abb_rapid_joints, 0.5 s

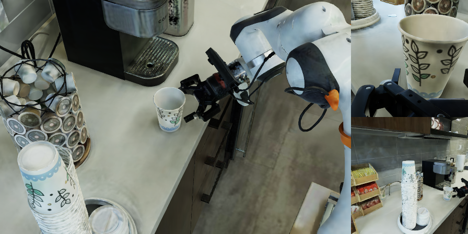R joints -39 31 -5 -112 76 96 35, 562 -202 54, 55 78 -29, 82 -58 1, 88. Camera 155 507 996, 32 -55 -77, -86 -50 0
MoveAbsJ [-38.6,30.7,-5.4,-112.2,75.8,96.4,34.8], vmax, fine, tool0;
g_MoveTo 87.7;

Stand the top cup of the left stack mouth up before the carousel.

MoveAbsJ [-37.6,20.4,-7.6,-111.6,65.3,95.9,41.6], vmax, fine, tool0;
g_MoveTo 87.8;
